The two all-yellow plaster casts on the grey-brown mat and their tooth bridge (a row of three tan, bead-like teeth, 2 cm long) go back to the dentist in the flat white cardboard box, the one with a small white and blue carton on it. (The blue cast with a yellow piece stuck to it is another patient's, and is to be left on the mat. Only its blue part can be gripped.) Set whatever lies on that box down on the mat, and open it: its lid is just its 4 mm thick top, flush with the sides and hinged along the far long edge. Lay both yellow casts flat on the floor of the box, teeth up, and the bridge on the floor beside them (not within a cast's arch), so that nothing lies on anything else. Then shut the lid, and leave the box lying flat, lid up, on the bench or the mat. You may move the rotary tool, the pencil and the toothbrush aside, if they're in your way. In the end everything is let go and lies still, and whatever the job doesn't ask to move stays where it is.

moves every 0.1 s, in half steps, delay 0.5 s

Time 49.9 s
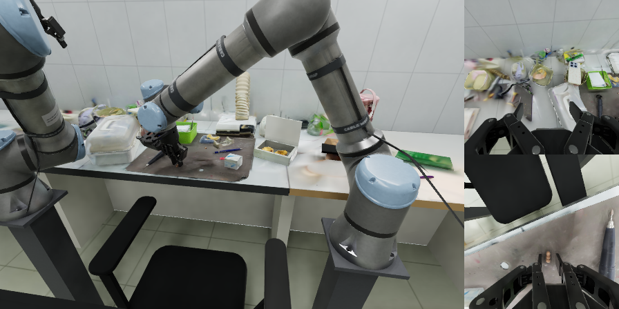C529 R449621439510598516415501553029 L339519482506587549598503482088

R502500500500500500493
R502500500500500500493
R502500500500500500493
R502484500
R502466500
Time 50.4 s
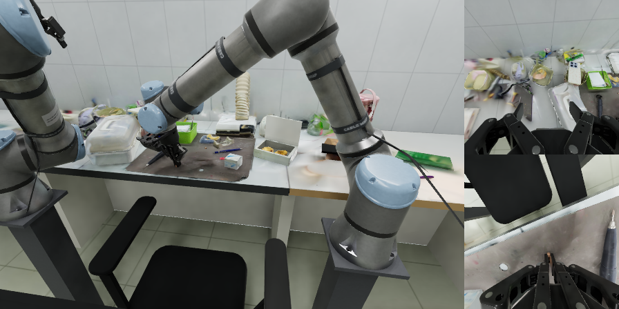C529 R448621439510598516415500553008 L339519482506587549598503482088

R502436500
R498408502
R505372503
R513346506
R564362518
R610386531
R657424542
R688456549
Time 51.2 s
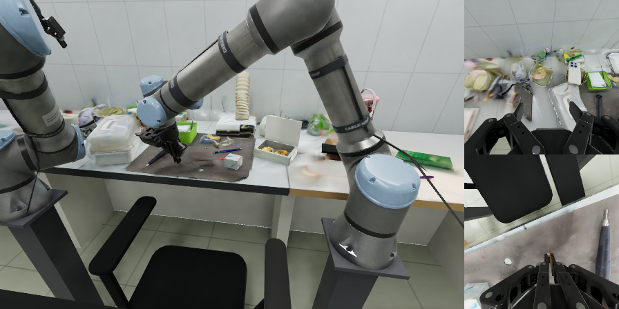C529 R449614439511598516415501553008 L339519482506587549598503482088

R705476553
R711488556
R715492555
R715496555
R717496555
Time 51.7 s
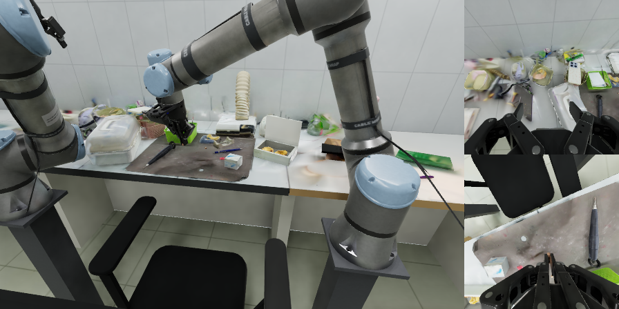C529 R466596444511598516415501553008 L339519482506587549598503482088

R717496555
R717496555
R717496555
R717498555
R715498555
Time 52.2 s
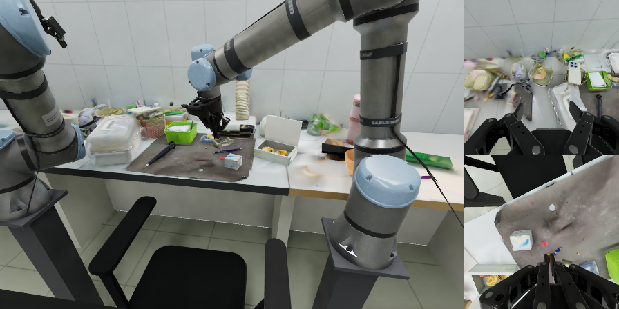C529 R498596452510598516415501553008 L339519482506587549598503482088

R695518554
R674536553
R629558548
R592574542
R558572533
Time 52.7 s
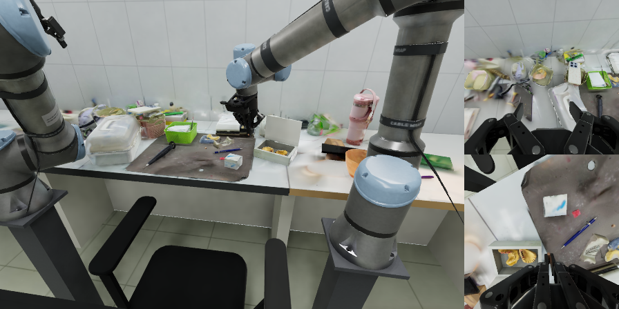C529 R527595460510598516415501553008 L339519482506587549598503482088

R536562525
R521544517
R512526510
R507514505
R502506502
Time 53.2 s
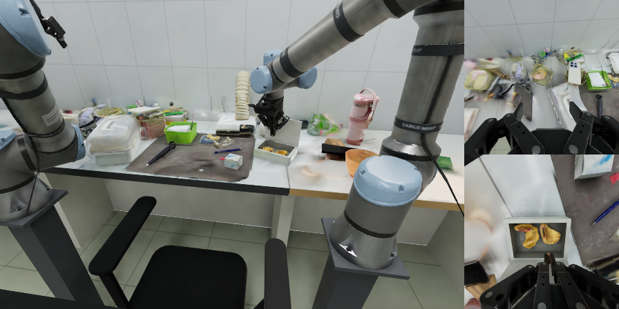C529 R548603467510598516415500553008 L339519482506587549598503482088

hold
hold
hold
hold
R500508500
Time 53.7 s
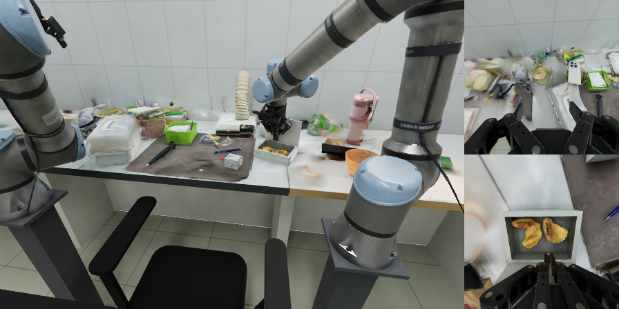C529 R551608469510598516415500553008 L339519482506587549598503482088

R500516500
R500516500
R500522500
R500524500
R500526500
R500528500
R500530500
R500530500
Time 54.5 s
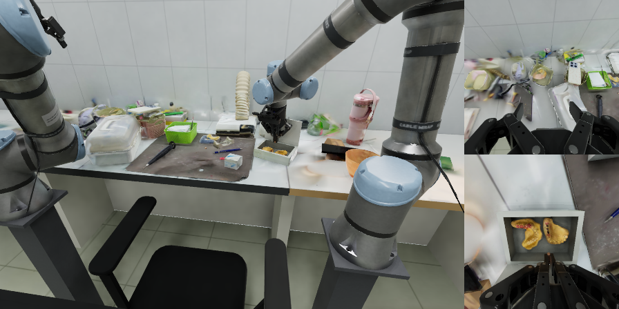C529 R551610469510598516415500553008 L339519482506587549598503482088

R500530500
R500530500
R500530500
R500528500
R500522500
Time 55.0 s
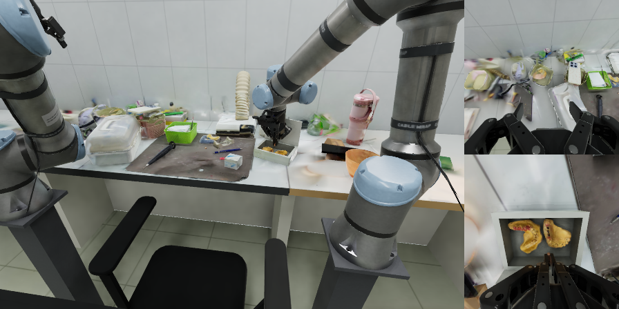C529 R551614469510598516415500553008 L339519482506587549598503482088

R500514500
R500508500500500500514
R500504500500500500507
R500502500500500500507
R500500500500500500507
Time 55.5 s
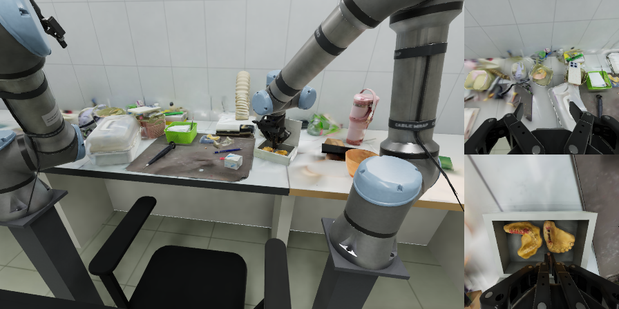C529 R551618469510598516415500553008 L339519482506587549598503482088

hold
hold
hold
hold
R500484500
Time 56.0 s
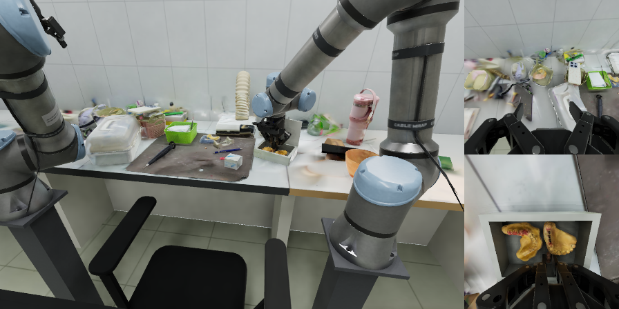C529 R551619469510598516415500553015 L339519482506587549598503482088

R500470500
R500448500
R496430501
R488414486
R479400471
R477374459506500497536
R476350453511500494536
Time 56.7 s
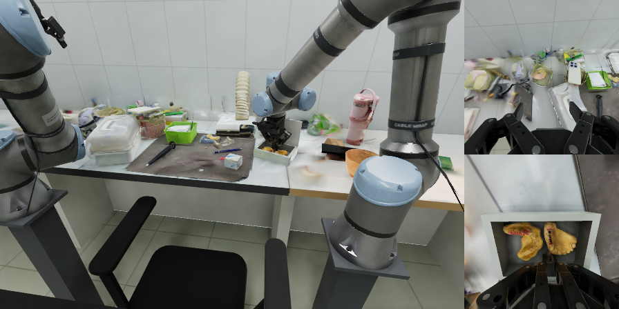C529 R551617469510598516415501553015 L339519482506587549598503482088

R500332472531500481536
R521322493550500470536
R545350529559500464523
R560382557565500461509
R562422573559500464500
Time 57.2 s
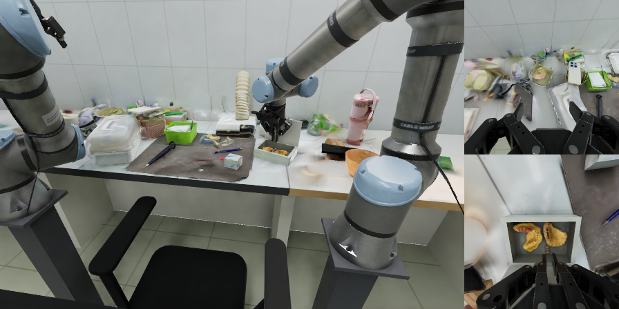C529 R548600465512598517415501553021 L339519482506587549598503482088

R559452580552500470500
R547472569541500475500
R537486557529500481500
R526494536519500489500
R516498522511500492500
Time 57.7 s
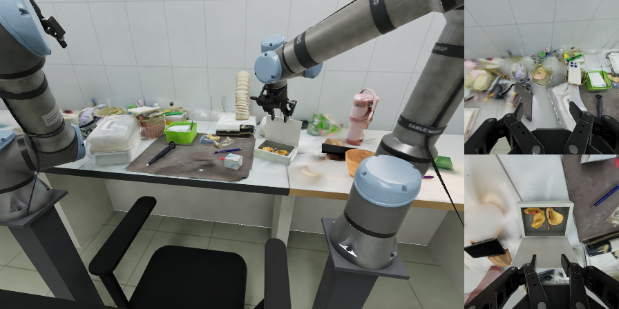C529 R554580469528586544415500553051 L339519482506587549598503482088

R510498513506500497500
R505500505
R503500504
hold
hold
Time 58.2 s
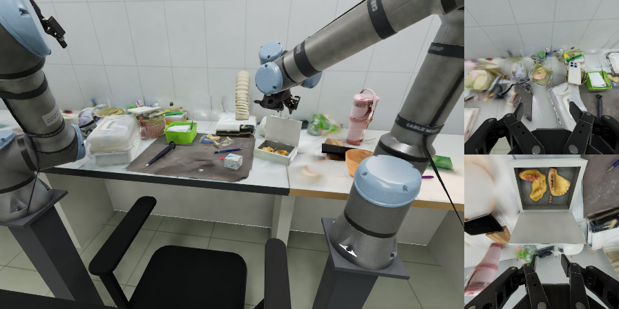C529 R559578477535576556415500553051 L339519482506587549598503482088

hold
R502510500
R502520500
R500532498
R500538498
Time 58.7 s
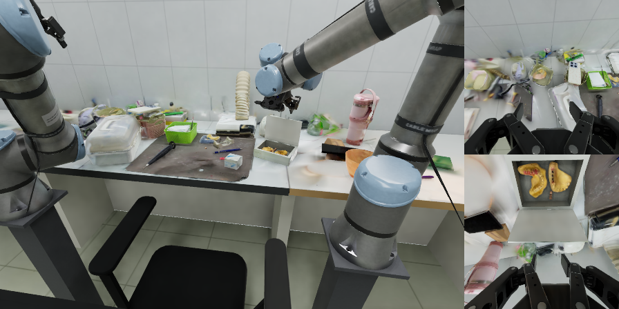C529 R560578478535575556415500553051 L339519482506587549598503482088

R494534489496500503500
R487526480491500506500
R479520469483500511500
R475516459478500514500
R468516450469500519500
R462518441461500524500
R457532430454500530500
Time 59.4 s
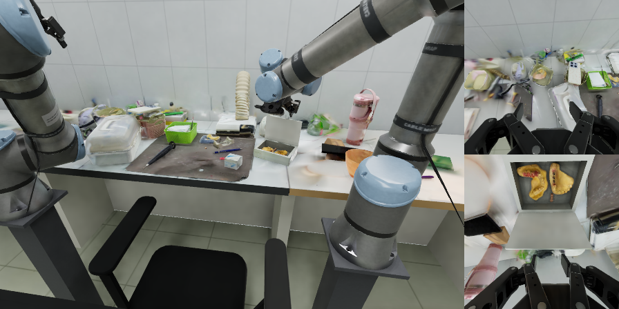C529 R560582477535575556415500553051 L339519482506587549598503482088

R451542423446500533500
R449558421447500535500
R449570421447500535500
R454584428452500530500
R459594436456500527500
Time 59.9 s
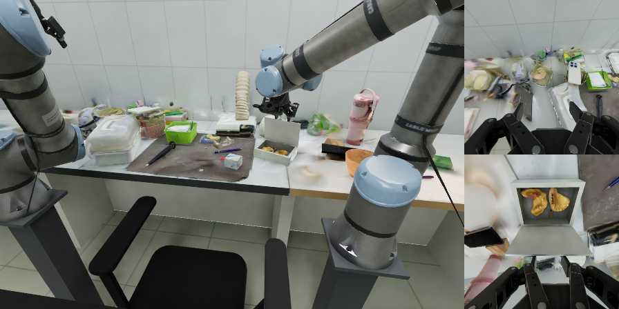C529 R555586470528586544415500553051 L339519482506587549598503482088

R468590450463500522500
R476584461471500519500
R484568474480500513500
R489554483485500510500
R494542489491500506500
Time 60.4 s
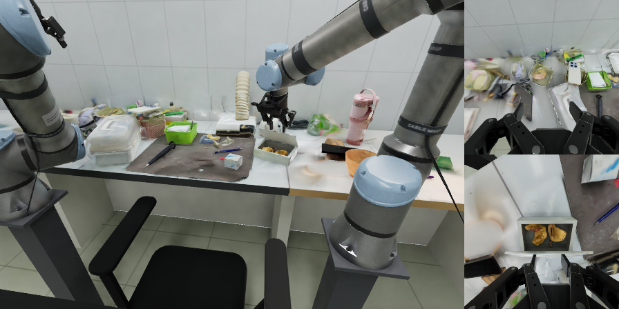C529 R548596458512598519415500553051 L339519482506587549598503482088

R497536492493500505500
R497524494
R497516496
R500510498
R500504498
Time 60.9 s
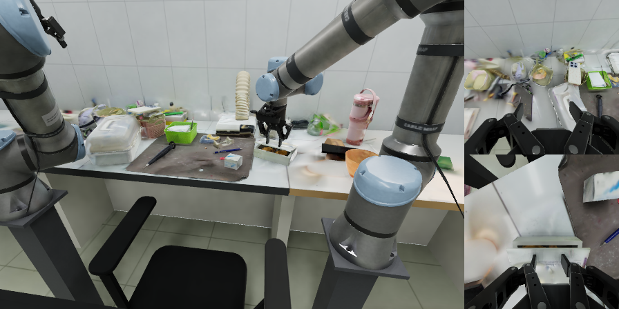C529 R545607454504600506415500553051 L339519482506587549598503482088

hold
hold
hold
R500502500
R500504500
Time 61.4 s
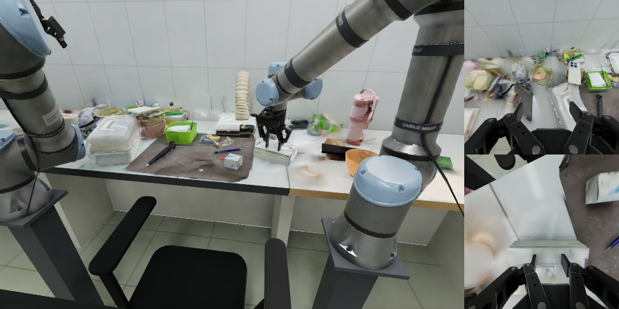C529 R545610453503600504415500553051 L339519482506587549598503482088

R500506500
R500506500
R500508500
R500506500
R500508502
R500508502
R500508502
R500508500
R500500500
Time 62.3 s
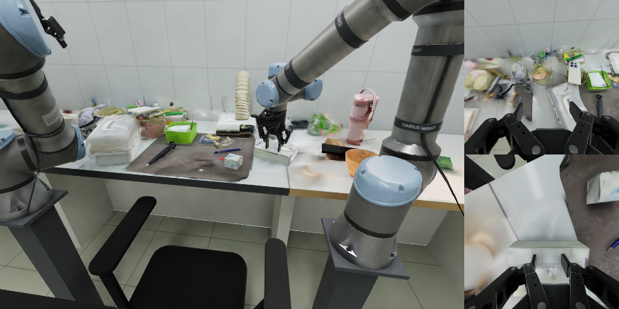C529 R545611453502600504415500553051 L339519482506587549598503482088

hold
R500498500
R502496498
R502494498
R500492500
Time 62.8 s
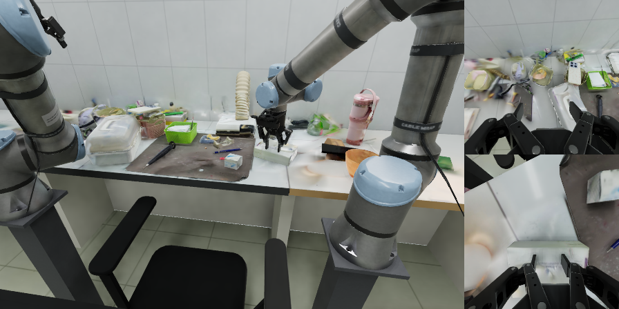C529 R545612454502600504415500553051 L339519482506587549598503482088

R500492500
R498494502
R498494502
R498496502
R498482502
R498468500
R497438496500500500537
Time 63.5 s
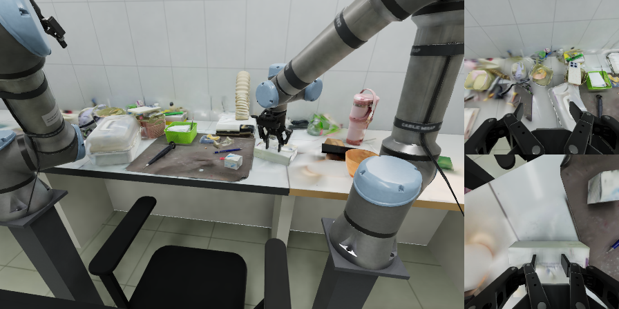C529 R545611453503600504415500553051 L339519482506587549598503482088

R497412492500500500537
R494394477500500500537
R490384463500500502537
R489390455502500502525
R489400453502500502510
R490420461
R491438469
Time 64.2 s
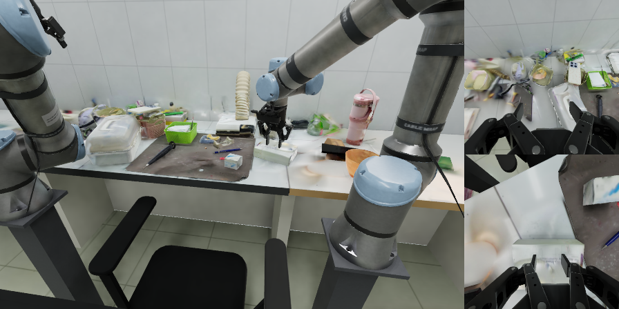C529 R545602452503600504415500553070 L339519482506587549598503482088

R495458479
R496474488
R497484494
R498492498
R498494500
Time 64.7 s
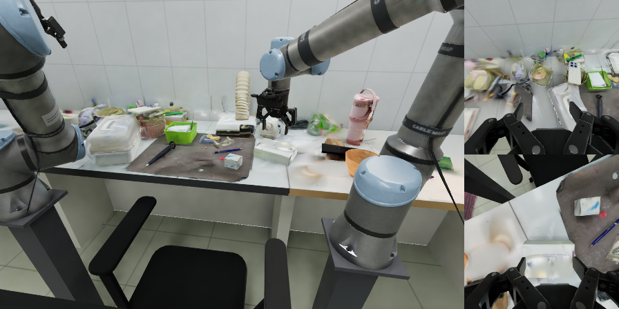C529 R543589446502600504415500553087 L339519482506587549598503482088

R500496500
hold
hold
hold
hold
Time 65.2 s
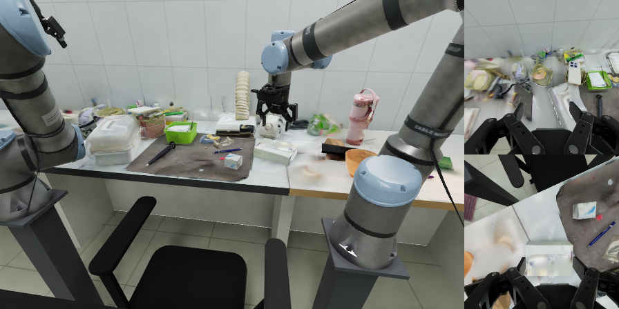C529 R543586445502600504415499553087 L339519482506587549598503482088

hold
hold
hold
hold
hold
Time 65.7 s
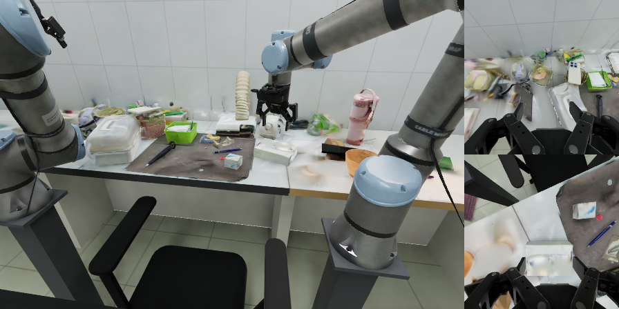C529 R543586445502600504415499553087 L339519482506587549598503482088

hold
hold
hold
hold
hold
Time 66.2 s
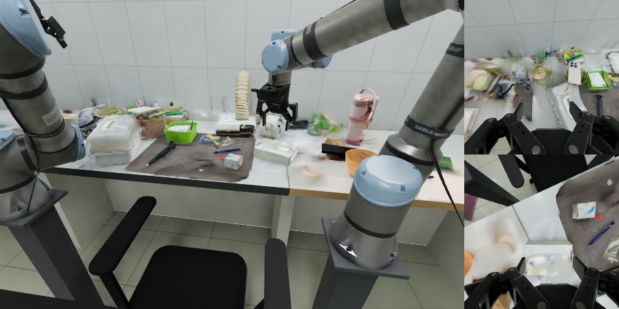C529 R543586445502600505415499553088 L339519482506587549598503482088

done
